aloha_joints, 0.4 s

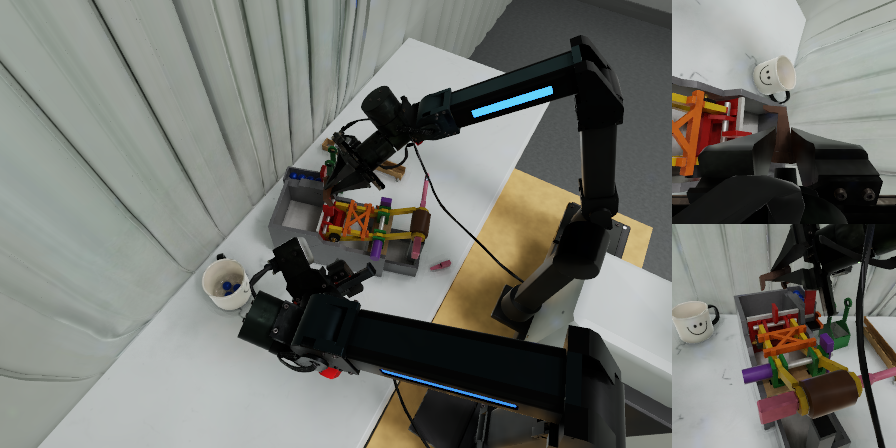R joints 20 116 84 -4 -33 87, 475 38 226, 40 77 -49, 54 24 81, 15. L joints 14 91 72 -52 55 31, 358 204 280, 38 -74 -55, 55 66 -51, 29. Camera 192 420 874, 30 -42 -86, -83 -56 -1
[0.241, 1.589, 1.262, -0.916, 0.964, 0.546, 0.34, 0.345, 2.027, 1.461, -0.074, -0.582, 1.513, 0.18]

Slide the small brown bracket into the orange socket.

[0.241, 1.589, 1.262, -0.917, 0.964, 0.546, 0.34, 0.513, 2.032, 1.528, -0.133, -0.720, 1.429, 0.00]
